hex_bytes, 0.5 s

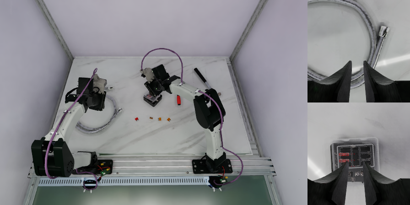R -1 881 589, -49 76 42, 64 -1 77, 26. L -275 827 461, 14 83 54, 97 0 -25, 22. Camera 945, 1 86 50, 100 -1 0

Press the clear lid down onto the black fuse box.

7457B482682C74A813B0F800800800800800800BD0
